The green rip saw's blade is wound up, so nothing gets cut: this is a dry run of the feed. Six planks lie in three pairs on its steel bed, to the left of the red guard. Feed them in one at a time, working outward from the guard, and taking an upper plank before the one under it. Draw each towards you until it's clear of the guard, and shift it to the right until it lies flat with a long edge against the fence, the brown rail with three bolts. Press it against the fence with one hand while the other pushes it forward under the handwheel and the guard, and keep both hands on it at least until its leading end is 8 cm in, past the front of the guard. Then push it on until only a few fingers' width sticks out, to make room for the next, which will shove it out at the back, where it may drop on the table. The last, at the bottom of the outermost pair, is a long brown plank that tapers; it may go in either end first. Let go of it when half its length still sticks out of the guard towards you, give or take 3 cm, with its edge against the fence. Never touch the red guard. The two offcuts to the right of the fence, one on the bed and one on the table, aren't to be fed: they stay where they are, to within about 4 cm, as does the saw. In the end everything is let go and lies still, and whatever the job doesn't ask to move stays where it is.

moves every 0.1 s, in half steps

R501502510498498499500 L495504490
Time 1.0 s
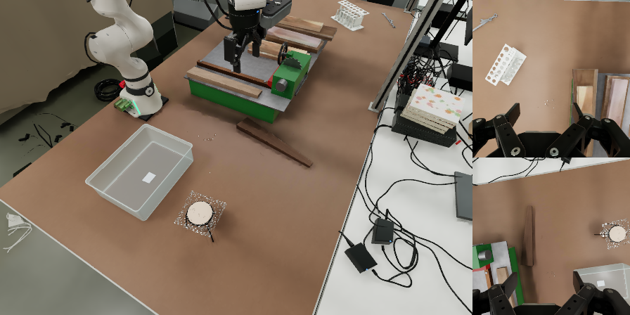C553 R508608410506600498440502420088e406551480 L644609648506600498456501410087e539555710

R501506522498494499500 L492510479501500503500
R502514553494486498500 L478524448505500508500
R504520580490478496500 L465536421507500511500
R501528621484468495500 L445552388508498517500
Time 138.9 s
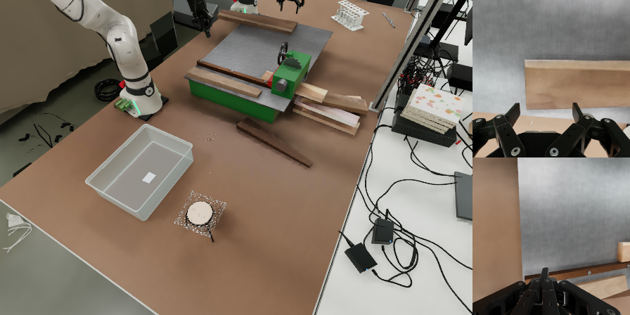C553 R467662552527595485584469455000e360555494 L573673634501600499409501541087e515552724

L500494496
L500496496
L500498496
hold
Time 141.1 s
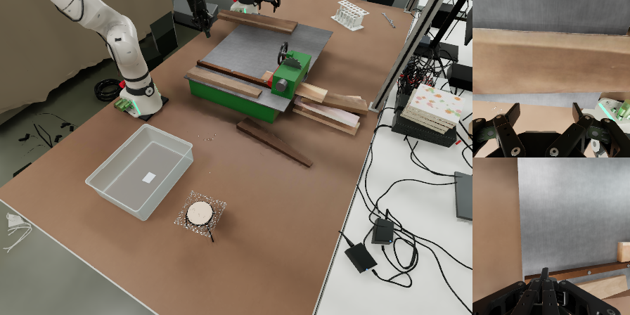C553 R467662552527595485584469455000e360555494 L544680659509596527407498537087e503554737

L463540555507498493500
L479554534
L487562520
L493558507
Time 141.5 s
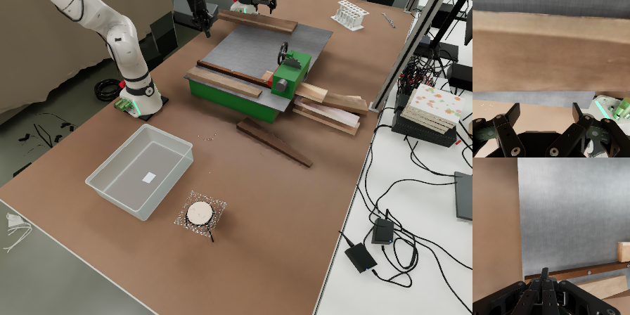C553 R467662552527595485584469455000e360555494 L541686664511594531407499536087e502555738

L494552501
L494536491
L493524484
L488516471494502498500
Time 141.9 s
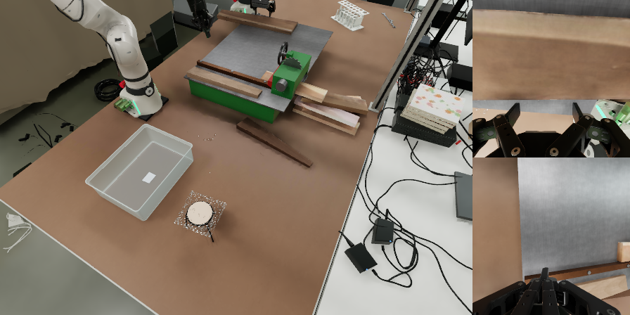C553 R467662552528595485584469455000e360555494 L540690664511594531407499536087e504554735

L483514459491504499500
L473512438487512501500
L464512425485518505500
R490502505 L457512411481520507500
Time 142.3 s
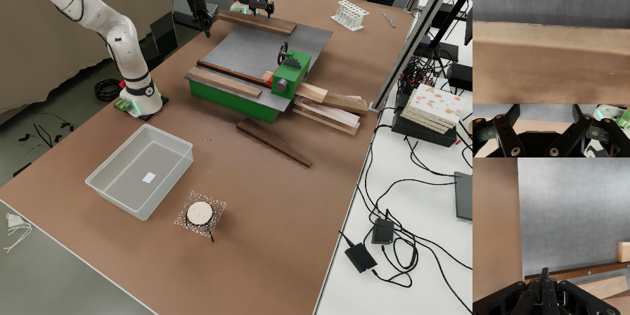C553 R467662552528595485584469455000e360555494 L538690658513595527408501540087e505553732

R479504511 L449514404483520508500
R448510526 L447516400484514511500
R421514540 L445516399484510511500
R389518553 L444516398486506510500
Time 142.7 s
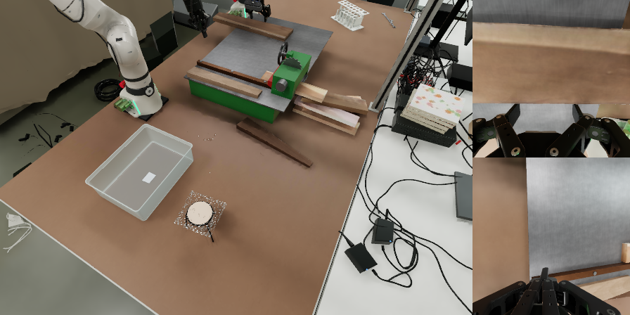C553 R461663557529595485584468456000e358556493 L532690646512597521411502546087e508552726

R372520557 L444516398486502510500
R363520556 L442516397486500510500
R362520555 L440516396486500510500
R363520553498504503500 L440516396486500510500
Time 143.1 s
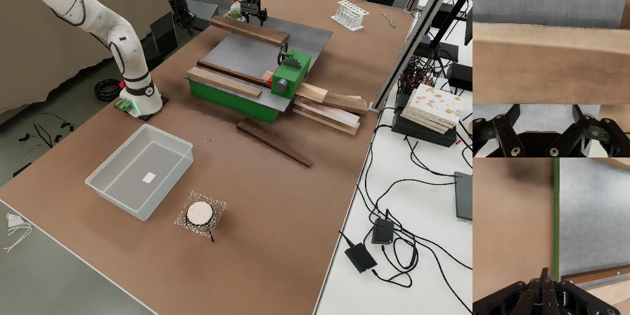C553 R442667567530594486584467456000e354558489 L526690634510598517412501547087e511552718

R363520553497504505500 L440514396485498509500
R369520554498504506500 L440514396485498509500
R373516555497504508500 L442514397485500509500
R394522549499504509500 L445512397486500508500
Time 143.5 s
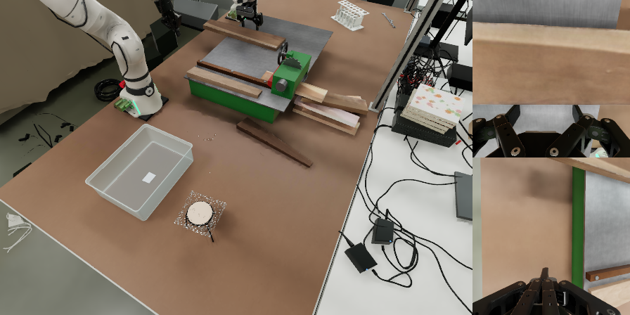C553 R425671574532594486583465456000e351559487 L519691622507599512411500546087e514553709

R410530542498504511500 L445512397486500508500
R430540532497504512500 L446512395487500506500
R444548526497504512500 L446510395487502506500
R459558524499504513500 L446510395489502507500
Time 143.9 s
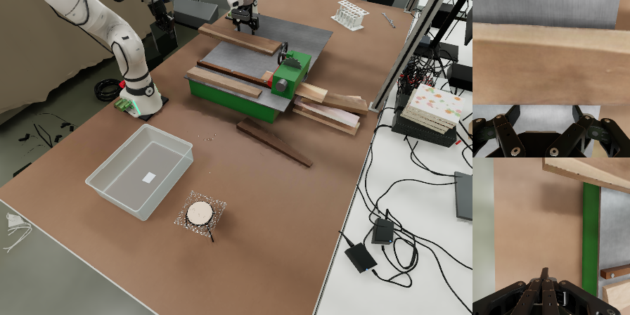C553 R416676577533593485582464456000e352558489 L512691610505600508411501546087e517554700

R472564522500504512500 L444508394489500507500
R482564517500504512500 L445506392489500507500
R488562511499502509500 L444506394490500505500
R492550509499502509500 L444506394490500505500
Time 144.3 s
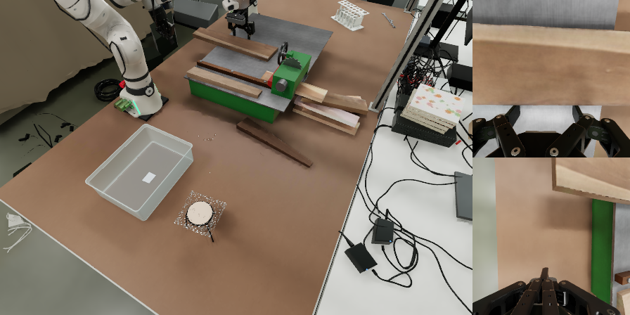C553 R415685578531594485582466455000e356557495 L506691597504600505411501546087e519557691

R492538509499500509500 L446506395491500506500
R491524511500500507500e522492526 L445506397491500506500
R491514511500500507500e514496518 L446506398494498506500
R491506511 L448506399495496504500
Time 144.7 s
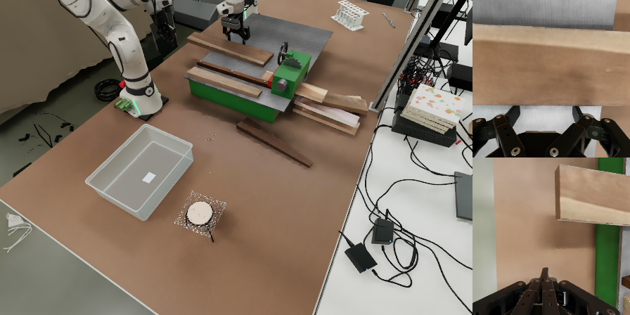C553 R415688578530594484583466455000e358556499 L499692585502600502411501546087e520562682

R489504510 L450506400495496504500
R488502511 L451504398496494502500
R488502511 L451502398496494502500
R489502510 L453500402496494502500
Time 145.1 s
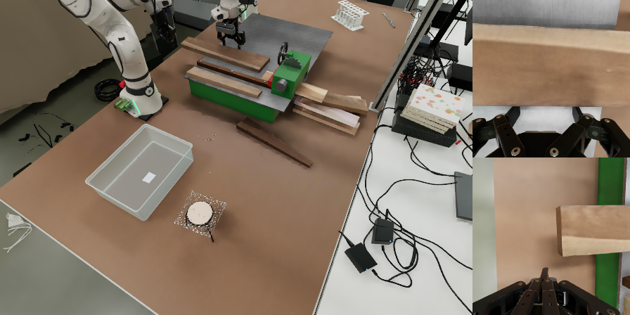C553 R414688578529594484583467455000e358556499 L492692573502600501410501543087e520568673

R491502511 L455500406496496502500
R495500508 L463498420496496502500
R497500505 L469498429
L477496443
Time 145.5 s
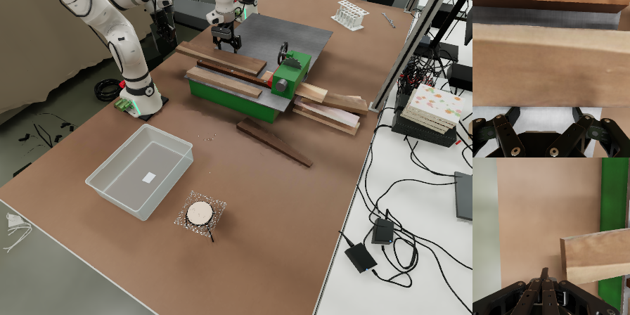C553 R414689579527595485583469454000e360555500 L487693564502600501409501541087e519573667

L482494453
L486492465
L491492473
L492492479
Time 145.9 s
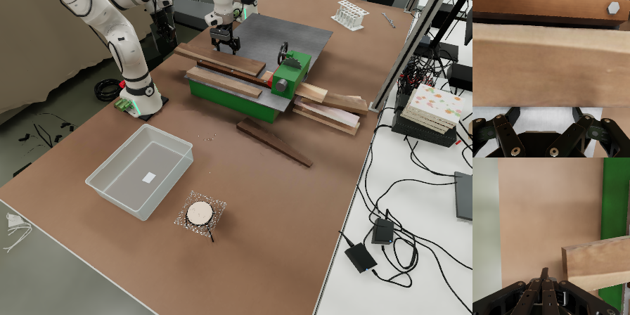C553 R413689579527595485584469455000e360555500 L486693561501600502409501541087e518575664

L495494482
L495494482
L495494485
L496496488
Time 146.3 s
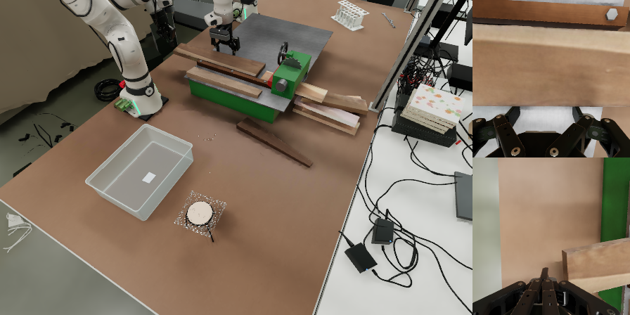C553 R413689579527595485584469455000e360555500 L486692560501600501409501541087e518576664

L498496492
L499498494
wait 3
R506494494 L498500496
R513492491 L495500492
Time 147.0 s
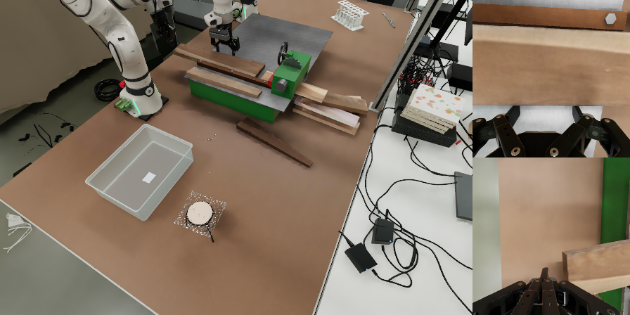C553 R414688579527595485584469455000e360555500 L486692559501600500409501541087e518576664

R525492487 L493500489
R533494481 L491500485
R537498476 L489500484
R539502475 L488500481
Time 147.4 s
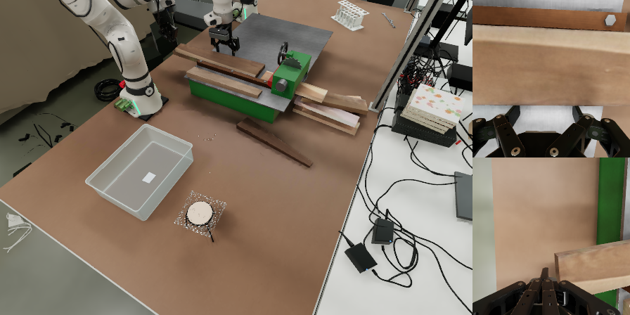C553 R417688578526595484584470455000e360555500 L486692559502600500409502541087e518576664

R544502476 L488500481
R547502478 L491500480
R554500478 L499500476
R563502471 L505500473
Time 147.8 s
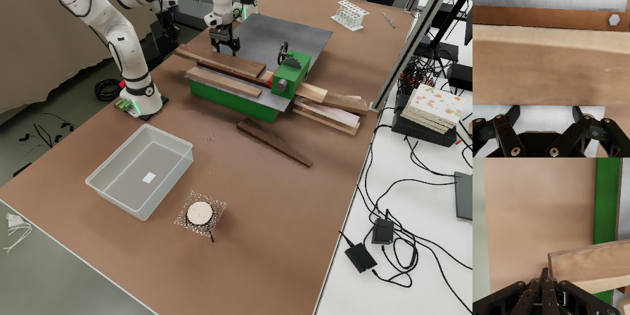C553 R421687576525596484584470455000e361555500 L487692558502600501409502541087e518577663

R570502464 L511498471
R572504458502500494500 L514498471
R574506454500500493500 L511498471498500506500
R570506449498500492500 L513498472498502506500
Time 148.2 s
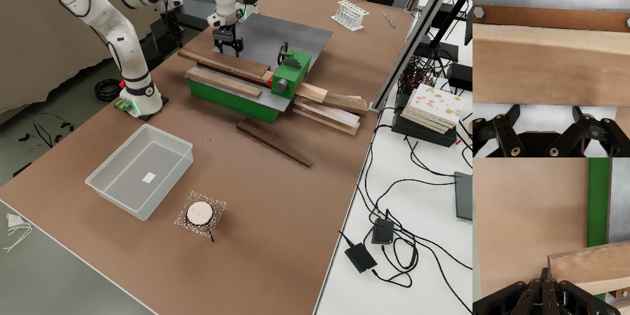C553 R427687574524596485584472454000e361555500 L491691556503600500408503540087e518577662

R568508448498500492500 L513498472498502506500
R570508445498498492500 L513496472497502508500
R573508444498498492500 L512496474498502506500
R575510441498498492500 L510496473498502506500
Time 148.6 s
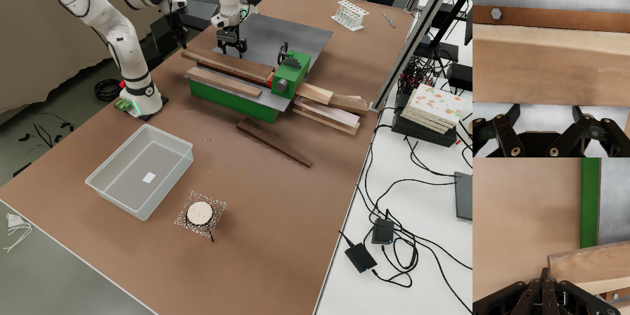C553 R433687571524596486584472454000e362555500 L495691554504600500408503540087e520578661

R575510441497500493500 L510498476500502507500
R573510440497500493500 L508498476500502507500
R572512439497500493500 L508498476500502507500
R572512439497498493500 L508498476500502507500
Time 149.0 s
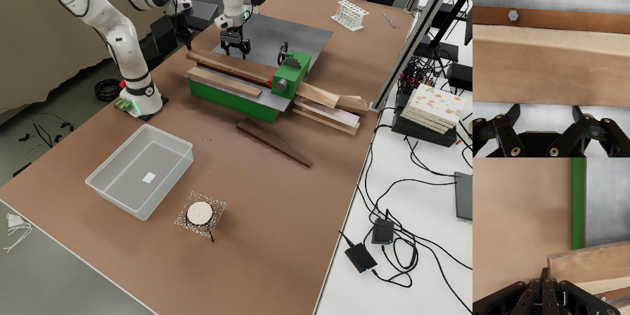C553 R439686567525596486584472454000e363554501 L500691551504600500408504539087e521579660

R571514440497498493500 L507496478500502507500
R571514440496500495500 L507496478500504507500
R571516440496500495500 L507496478500504507500
R571518443 L507498478500502507500
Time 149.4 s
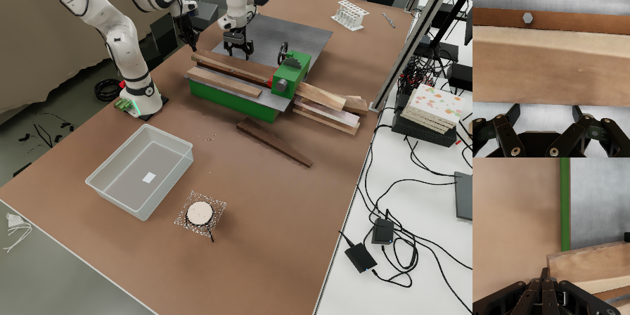C553 R447686563526595486584470454000e364554502 L503691549504600499408504540087e522581659

R570518442 L504498479500502507500
R567520443 L504500479502502508500
R564520443 L502500478502502508500
R562518442e535492515 L503500476501502510500
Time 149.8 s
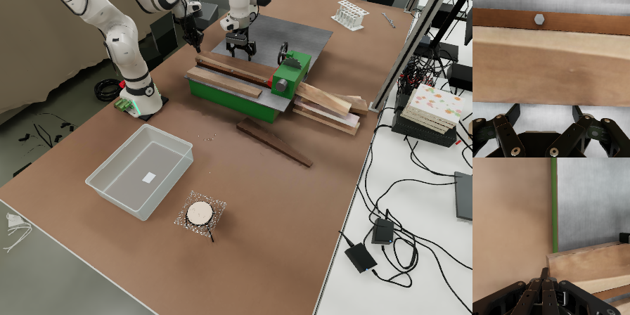C553 R452686560527595485583469454000e366554503 L507691547504600500408504540087e523582658

R573518437 L507498474499502509500
R570518438 L506498475499502509500
R563518445 L503498476499502509500
R557516451 L502498478501502510500
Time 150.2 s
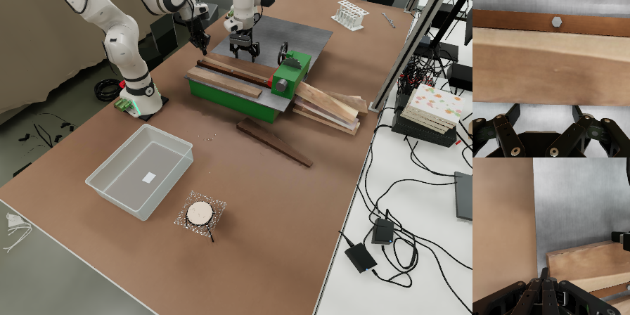C553 R461686554527595485583469454000e369553505 L511691544504600499408504539087e524584657

R557516455 L502500478501504510500
R557514455e547492511 L502500478501502510500
R567514450 L506500475501502510500
R565516453 L504498474501502510500
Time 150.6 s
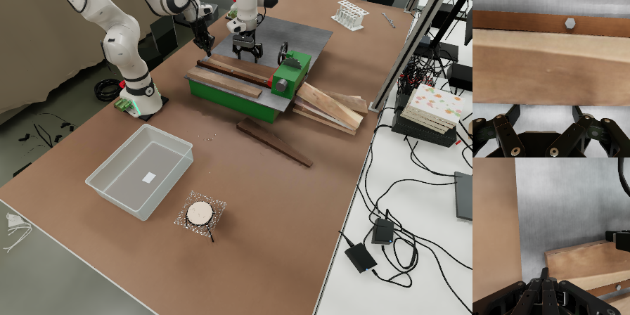C553 R466685551528595484583468454000e371553506 L514691542504600500408504540087e525586656

R561520456e563490509 L501498477501502510500
R572520449e575488509 L504496472499502509500
R580522444 L509496468499502509500
R599522433e598486510 L512496465497502508500
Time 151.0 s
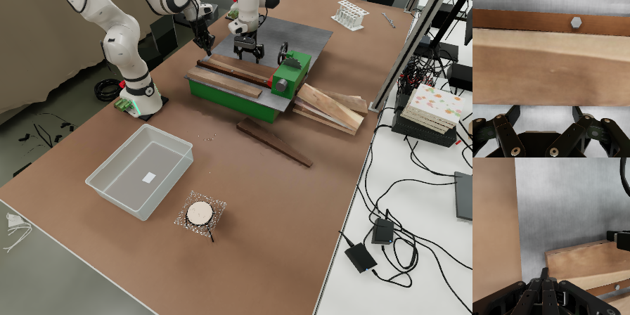C553 R468684549529594484583467454000e371553506 L516691541504600501408503540087e525587655

R613526425e614484510 L515496462497502508500
R593528450504498505500 L516496460496502510500
R562530480505498508500 L517494459496500510500
R546530494506496506500 L518494457495500508500
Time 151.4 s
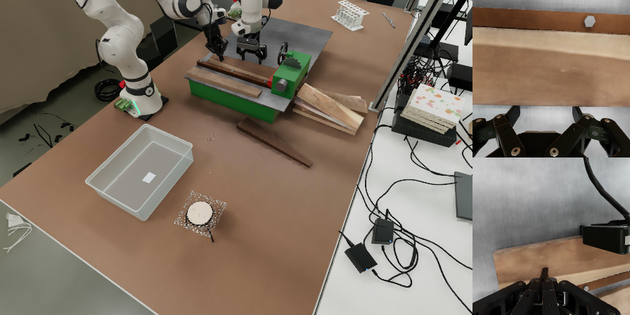C553 R483684539529594482582466454000e381551508 L519692540504600502409503541087e526590653

R541528495504496505500 L518494457495500508500
R540526492504496505500 L516494456494500510500
R530526498506496506500 L509494459494500510500
R531526500506496506500e568496486 L504494460494500510500
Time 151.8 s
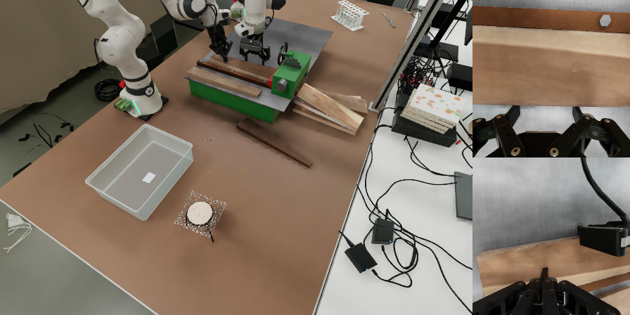C553 R488684536529594482582466454000e386551508 L523692538504600503409503541087e527592652

R538526500505496503500 L503494462494500510500
R538526500505496503500e574498483 L498492461492500509500
R542526501505498503500 L500492462492500509500
R532526509508500505500 L497492463492498509500
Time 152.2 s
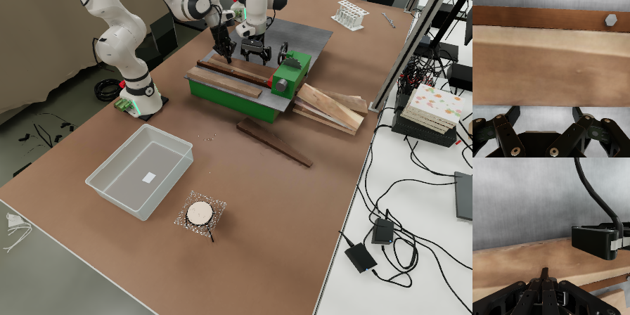C553 R492684534529594482583466456000e390550507 L524692538504600503409503541087e527593652

R524526510507500504500 L495492464492498509500
R520524510507500504500 L493492462492498509500
R519524507505500503500 L492492464492498509500
R512524507505502503500 L492492464492500509500
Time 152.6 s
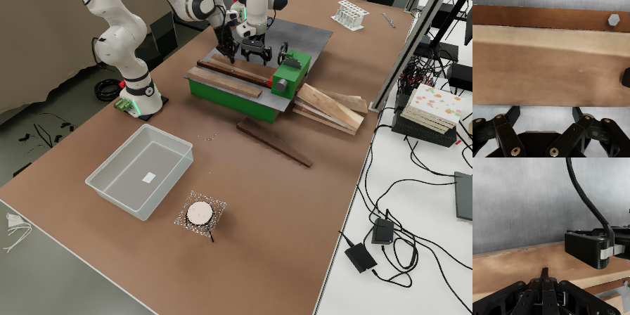C553 R496684534529594482583466456000e394550506 L524692538504600504409503541087e527593651

R507524507505502503500 L492492464492500509500
R506524509505502503500 L494492465491500511500
R504524509505502503500 L494492465491498511500
R500500500500500500500 L500500500500500500500
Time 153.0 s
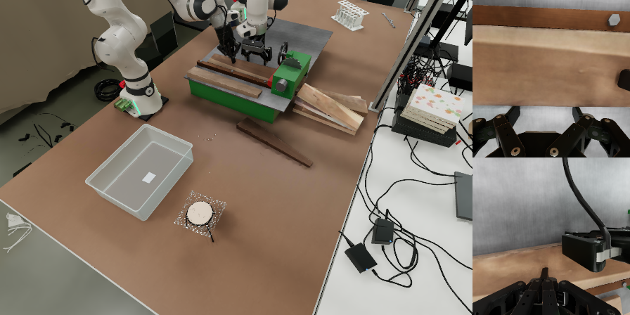C553 R497684534529594483583466456000e395550505 L525692537504600504409502541087e528593651

R500500500
hold
hold
hold
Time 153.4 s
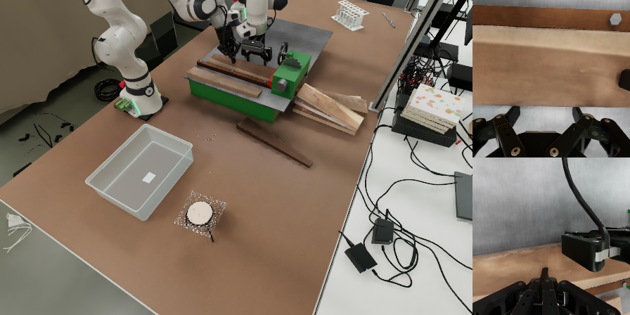C553 R497684534529594483583466456000e396550505 L525692537505600504409503541087e527593651

hold
hold
hold
hold
hold
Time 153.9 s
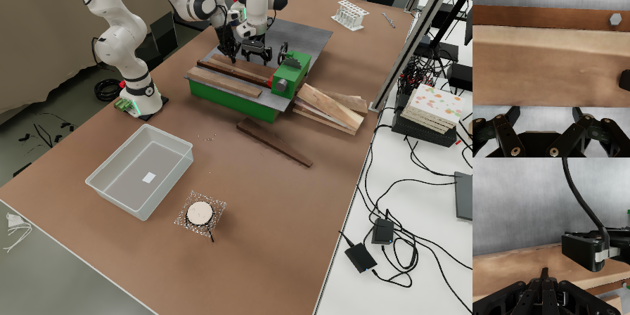C553 R497684534529594483583466456000e396550505 L525692537505600504409503541087e527593651

hold
hold
hold
R497490501
R493480503
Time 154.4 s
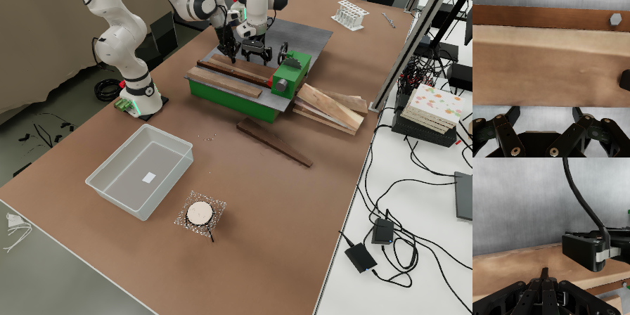C553 R497684534529594483583467456000e395550505 L525692537505600504409503541087e527593651

R476476511
R461476520
R433482531
R410488538501500498500
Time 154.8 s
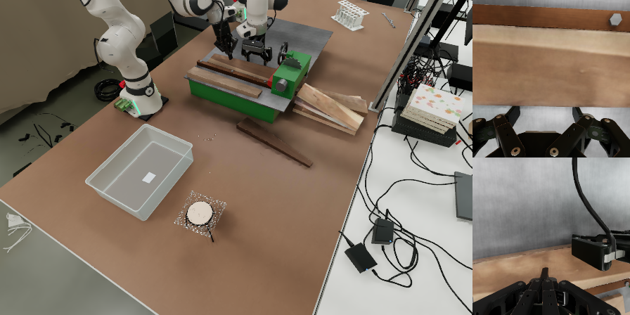C553 R491682539528595484584468456000e389550506 L525692537505600504409503541087e527593651

R394492540
R389494537
R392492533499502497500
R394494533
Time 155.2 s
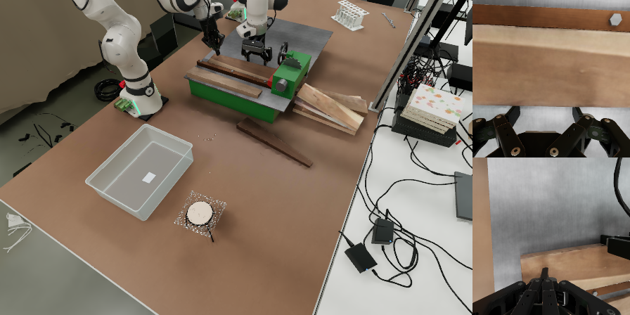C553 R475681548527595485585469457000e377551506 L525692537505600504409503541087e527593651

R404494529502504497500
R413496526502504497500
R437508514502506497500
R455520507500506496500
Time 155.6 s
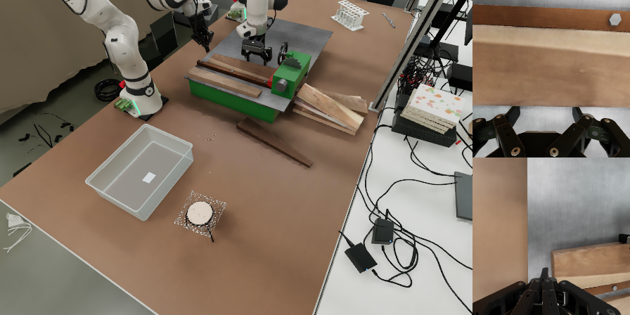C553 R463681553527595485585469458000e368553503 L525692537504600504409503541087e527593651

R478534498499506497500
R490546494501506498500
R502544494504506498500
R508540495504504498500
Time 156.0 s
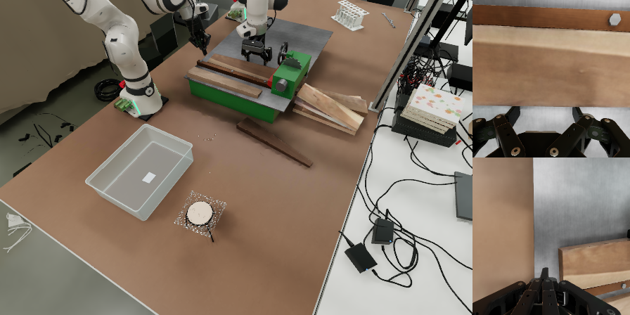C553 R460685553527595484585469457000e367553504 L525692537504600504409502541087e527593651

R508530498
R508522503
R507516504
R506514506
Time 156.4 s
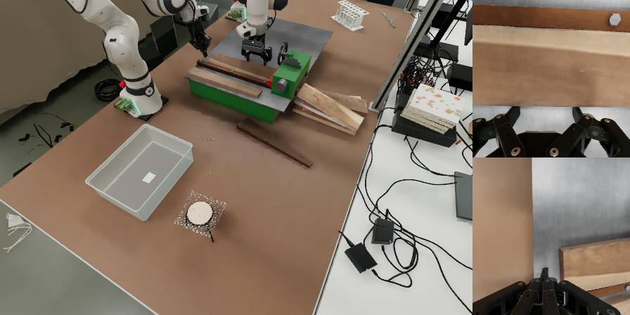C553 R461687552527595484585469457000e369553505 L525692537504600504409502541087e527593651

R506512506
R507512504
R505512503
R503508499
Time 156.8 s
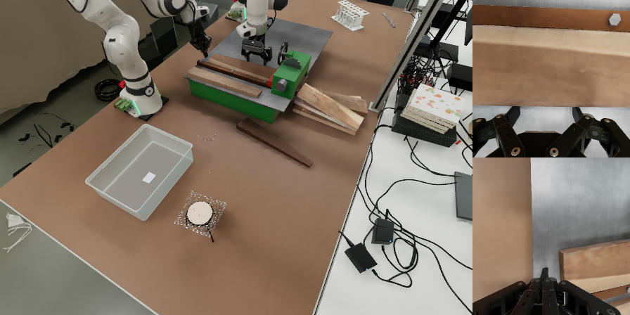C553 R461688553528595485584468456000e370553506 L525692537504600504409502541087e527593651

R500504500
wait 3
R505494496 L498498499
R514490492 L498498496
R525490487 L497496493
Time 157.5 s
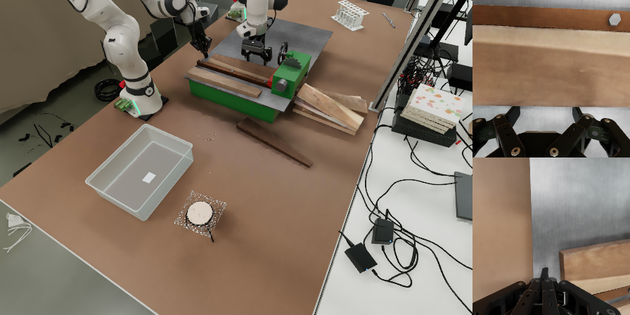C553 R462689553528595485584469455000e371553507 L525692537504600504409502541087e527593651

R536492485 L497496493
R539494482 L497496493
R539498482 L497496493
R544500483 L498496492
